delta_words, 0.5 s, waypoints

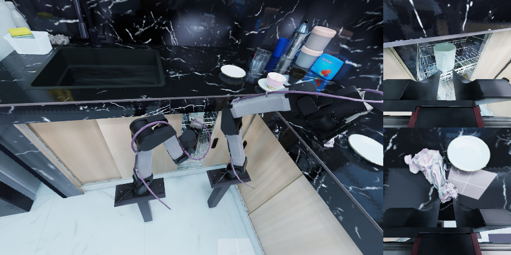R 533 384 378, 85 49 19, 22 -1 -98, 36. L 93 603 616, 17 -16 97, 99 1 -17, 33. Camera 416, 8 72 69, 99 -11 0

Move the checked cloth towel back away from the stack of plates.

R away 2 close 5 L right 0 tipaway 0 open 1
